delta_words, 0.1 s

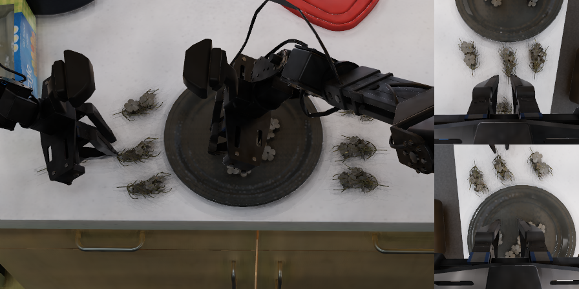R -34 807 452, -51 86 9, 8 -5 100, 29. L -180 819 452, 58 80 13, 18 3 -98, 19. Camera 852, -3 88 48, 100 4 0

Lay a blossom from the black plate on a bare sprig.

R right 18 down 11 near 18 tipnear 2 ccw 4 tipleft 1 close 1 L left 3 down 17 near 8 tipnear 1 open 1
